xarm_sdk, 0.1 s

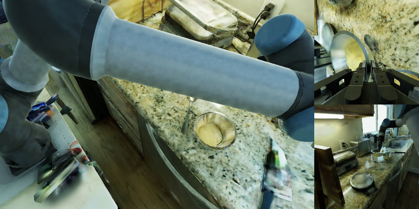R 576 -291 127, -17 63 -76, 20 -73 -65, 8. Camera 185 -464 620, 35 43 -83, 78 -63 0
arm.set_servo_cartesian([575.7, -291.1, 126.9, -139.3, 0.0, 15.0])
arm.set_gripper_position(83)

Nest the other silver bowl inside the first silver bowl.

arm.set_servo_cartesian([538.3, -388.2, 118.8, -138.9, 0.2, 14.9])
arm.set_gripper_position(0)
